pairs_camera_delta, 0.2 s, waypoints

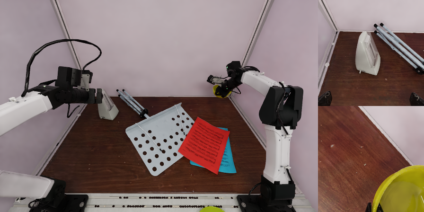R 372 -79 871, -17 29 94, 69 -65 33, 6. L -330 -49 671, -2 -7 100, 100 0 2, 95. Camera 649, 1 -78 -63

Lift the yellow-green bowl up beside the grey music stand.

R: position x=-18 y=-27 z=-50 rotation rx=+3.0 ry=-6.1 rz=-9.4 grip=-6 | L: position x=+0 y=+0 z=+0 grip=-4
